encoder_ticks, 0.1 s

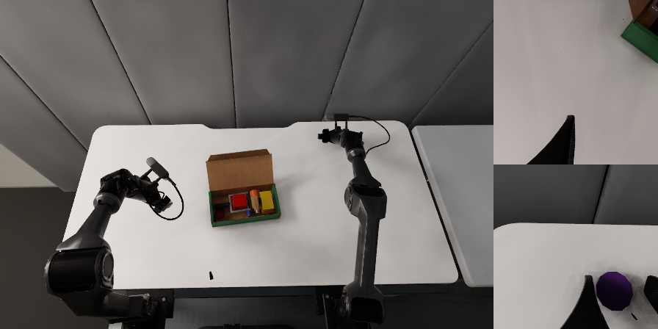R joints -8 156 -130 8 30 -14, 657 -352 27, 66 1 -75, 2 -100 0, 53. L joints 5 87 -56 -20 46 61, 325 271 151, 24 -23 -94, -69 -73 0, 76. Camera -46 5 1025, 49 -1 -87, 0 -100 1
1962,3820,565,2142,2393,1890,53,2109,3038,1412,1816,2576,2742,76

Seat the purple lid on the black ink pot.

1964,3819,566,2145,2403,1887,54,2109,3038,1412,1816,2576,2742,76
